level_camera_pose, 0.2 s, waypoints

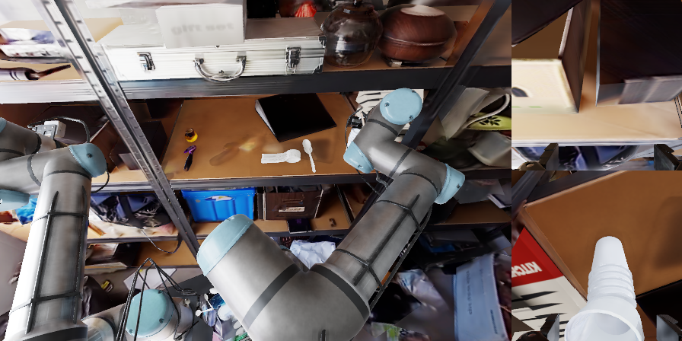R 380 478 621, 24 70 67, -95 2 31, 88. L -547 518 490, 1 88 48, 100 -2 1, 88. Camera 637, -2 74 67, 100 2 0
R595619405524570567405502531088 L363629372501588548600498501088

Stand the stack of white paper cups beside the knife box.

R595617401
